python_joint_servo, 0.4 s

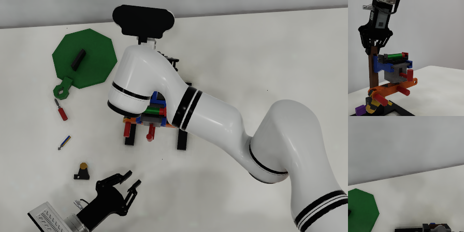R joints 90 118 -113 -44 28 84 73, 491 -5 203, 49 -11 -87, -22 -97 0, 20. L joints 5 -99 149 60 -7 51 -11, 259 76 109, 62 -74 -24, -77 -64 -3, 21. Camera 111 -3 1038, 29 -3 -96, -9 -100 0
right.servo_j([1.568, 2.057, -1.977, -0.769, 0.497, 1.471, 1.278])
right.gripper.move(0.020)
left.servo_j([0.088, -1.729, 2.598, 1.052, -0.123, 0.896, -0.200])
left.gripper.move(0.021)

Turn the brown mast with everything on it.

right.servo_j([1.625, 2.049, -2.039, -0.694, 0.571, 1.465, 1.348])
right.gripper.move(0.000)
left.gripper.move(0.019)
